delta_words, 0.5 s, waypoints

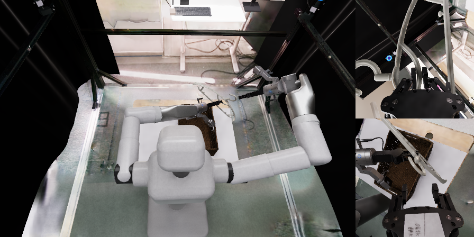R 398 845 621, -50 81 32, 83 33 45, 45. L 298 990 679, 82 32 48, -50 81 32, 11. Camera 1276, 2 87 49, 100 -2 0

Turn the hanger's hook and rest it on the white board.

R left 4 down 4 away 5 tipaway 4 ccw 7 tipright 2 L right 2 tipaway 0 close 11
